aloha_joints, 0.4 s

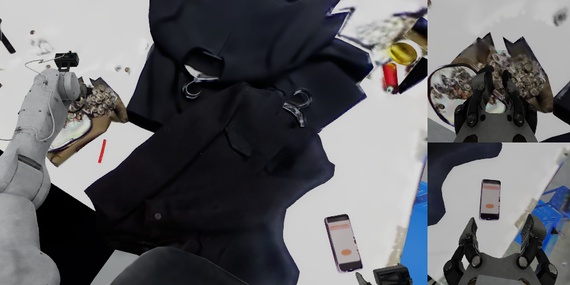R joints -73 11 37 -109 -28 -9 -7, 378 -386 114, 66 40 -64, 61 -78 15, 99. L joints 46 -43 -66 -37 36 9 -49, 472 675 31, 34 31 -89, 57 -82 -7, 17. Camera 189 1 1012, 32 17 -93, 47 -88 0
[0.806, -0.750, -1.153, -0.651, 0.621, 0.149, -0.859, 0.14, -1.272, 0.186, 0.642, -1.907, -0.485, -0.149, -0.125, 0.82]

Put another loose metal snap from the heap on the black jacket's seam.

[0.935, -0.645, -1.186, -1.108, 0.575, 0.336, -1.041, 0.00, -1.272, 0.186, 0.642, -1.907, -0.485, -0.149, -0.125, 0.83]
